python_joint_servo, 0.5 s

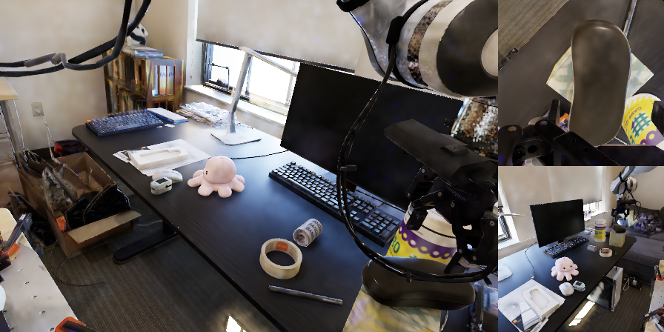R joints -41 30 -4 -92 4 122 1, 487 -479 218, -1 1 -100, 73 68 0, 88. Camera 60 -447 474, 72 54 -44, 64 -76 13
arm.servo_j([-0.715, 0.531, -0.077, -1.613, 0.062, 2.134, 0.020])
arm.gripper.move(0.088)

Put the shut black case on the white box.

arm.servo_j([-0.712, 0.646, -0.073, -1.620, 0.070, 2.269, 0.029])
arm.gripper.move(0.087)
